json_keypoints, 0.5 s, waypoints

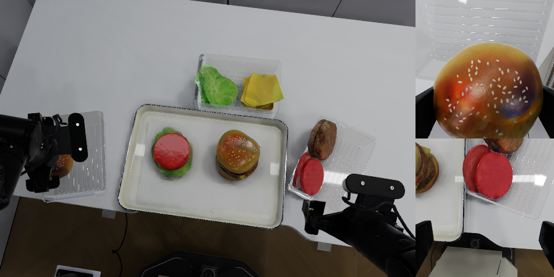R 230 -197 163, 39 15 -91, 3 -99 -15, 99. L 258 365 117, 8 26 -96, -94 -31 -16, 86. Camera 142 17 755, 30 5 -95, 15 -99 0
{"right": {"points": [183.0, -215.6, 271.3, 228.7, -138.6, 171.6, 231.8, -256.3, 153.4]}, "left": {"points": [247.9, 334.0, 231.9, 208.0, 349.1, 107.9, 307.5, 381.6, 125.2]}}

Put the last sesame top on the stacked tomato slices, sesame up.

{"right": {"points": [183.1, -215.6, 271.3, 228.8, -138.4, 171.6, 232.0, -256.7, 153.4]}, "left": {"points": [275.3, 268.0, 241.1, 246.9, 228.4, 119.7, 343.4, 266.6, 129.4]}}
